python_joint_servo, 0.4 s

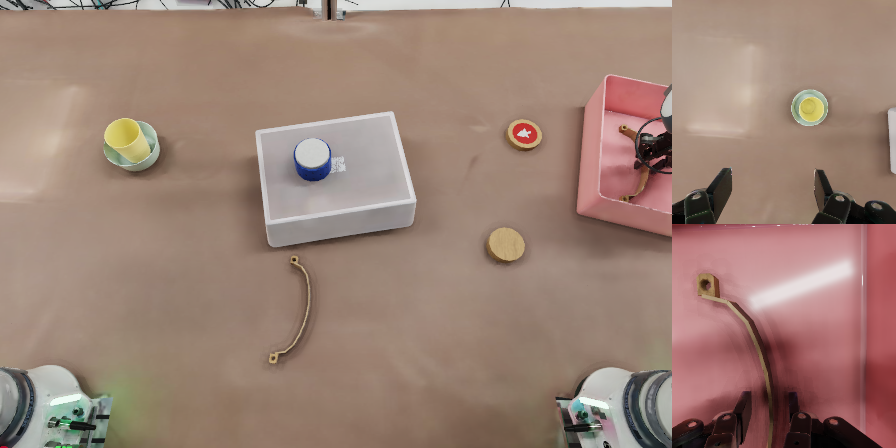R joints -13 24 -7 -130 6 155 -7, 500 -712 25, 1 0 -100, -28 -96 0, 31. L joints 1 -5 0 -93 -1 89 -1, 527 543 499, 2 1 -100, 3 -100 -1, 67. Camera 19 -15 867, 37 1 -93, 0 -100 0
right.servo_j([-0.233, 0.412, -0.124, -2.277, 0.100, 2.705, -0.125])
right.gripper.move(0.031)
left.servo_j([0.020, -0.093, -0.003, -1.623, -0.010, 1.555, -0.016])
left.gripper.move(0.067)

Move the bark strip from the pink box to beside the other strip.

right.servo_j([-0.231, 0.422, -0.127, -2.261, 0.096, 2.691, -0.122])
right.gripper.move(0.000)
